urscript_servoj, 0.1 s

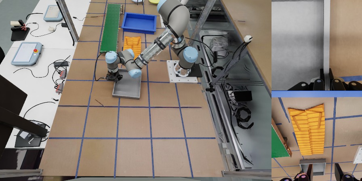R joints 81 -107 112 -90 -53 85, 394 -132 330, 0 62 -79, -100 6 5, 40. L joints -64 -118 -102 -49 90 -60, 598 511 35, 0 0 -100, 100 -8 0, 9. Camera 469 1155 1027, -4 -49 -87, -100 1 4
servoj([1.4092, -1.8643, 1.9476, -1.5672, -0.9171, 1.4796]) # right
rq_move(139) # right
servoj([-1.1248, -2.0657, -1.7873, -0.8518, 1.5730, -1.0420]) # left
rq_move(228) # left

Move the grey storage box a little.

rq_move(141) # right
servoj([-1.1240, -2.0608, -1.7885, -0.8561, 1.5727, -1.0413]) # left
rq_move(140) # left
